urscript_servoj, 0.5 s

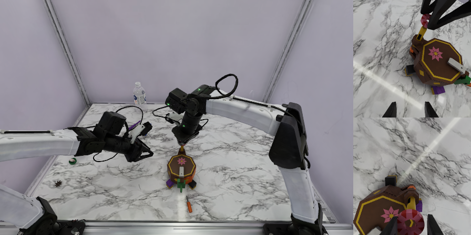R joints 53 122 117 -70 3 9, 290 -29 151, 19 17 -97, 68 -73 1, 29. L joints -40 81 44 -6 25 2, 247 105 133, 26 -74 -62, -83 -50 25, 34. Camera -174 1 659, 77 -1 -64, 0 -100 1
servoj([0.9237, 2.1369, 2.0382, -1.2270, 0.0457, 0.1653]) # right
rq_move(177) # right
servoj([-0.6910, 1.4099, 0.7652, -0.0996, 0.4324, 0.0301]) # left
rq_move(163) # left

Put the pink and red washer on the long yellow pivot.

servoj([0.9220, 2.1405, 2.0171, -1.1951, 0.0456, 0.1800]) # right
rq_move(206) # right
